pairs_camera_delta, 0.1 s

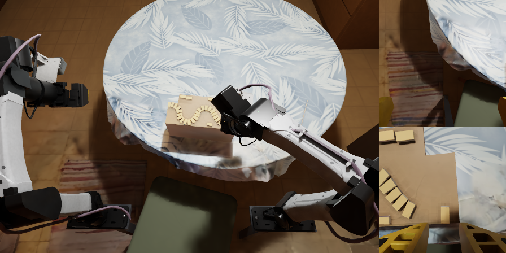R 143 -8 754, 4 -1 100, 98 18 -4, 27. L -357 -82 669, 5 1 100, 100 -2 -5, 94. Camera 841, -2 -49 -87

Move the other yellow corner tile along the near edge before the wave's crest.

R: position x=+4 y=-5 z=+4 rotation rx=+0.3 ry=-0.1 rz=-0.7 grip=-1 | L: rotation rx=+0.0 ry=+0.0 rz=+0.1 grip=+1
